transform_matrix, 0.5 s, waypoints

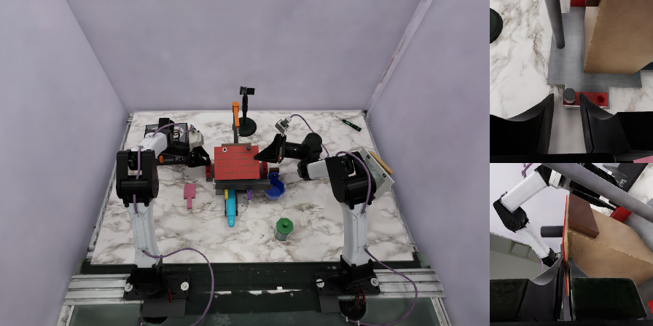R 407 -26 160, 11 99 8, 44 2 -90, 5. L 462 171 64, 9 -91 -40, -100 -9 -1, 33. Camera -158 45 954, 56 -2 -83, -2 -100 2
right matrix: 0.892 0.437 0.114 0.407 -0.137 0.022 0.990 -0.026 0.430 -0.899 0.080 0.160; gripper: 0.005
left matrix: 0.027 -0.996 0.088 0.462 -0.396 -0.092 -0.914 0.171 0.918 -0.010 -0.397 0.064; gripper: 0.033

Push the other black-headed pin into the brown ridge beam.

right matrix: 0.892 0.437 0.114 0.407 -0.139 0.023 0.990 -0.027 0.430 -0.899 0.081 0.160; gripper: 0.000
left matrix: 0.040 -0.996 0.074 0.459 -0.377 -0.084 -0.922 0.168 0.925 0.008 -0.379 0.067; gripper: 0.034
